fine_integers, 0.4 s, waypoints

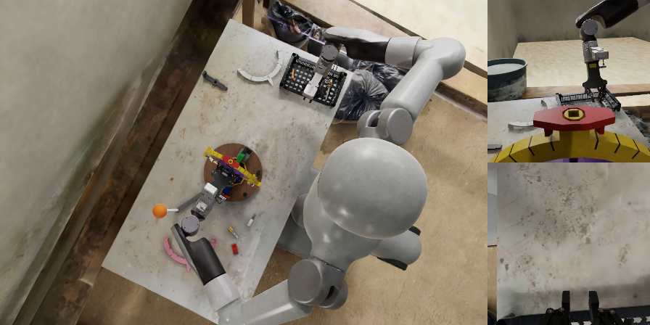R 202 -390 105, -2 47 -88, 100 -6 -5, 20. L 362 15 241, -12 -96 -27, -99 13 0, 14. Camera 256 127 1434, 6 -12 -99, -91 -42 0
20188,-39048,10519,-20022,-18653,-4509,2024,36160,1537,24122,12960,-14790,9888,1393

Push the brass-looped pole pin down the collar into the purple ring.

16140,-48467,7878,-20212,-22011,-1906,1866,36137,1502,24152,12876,-14689,9919,0
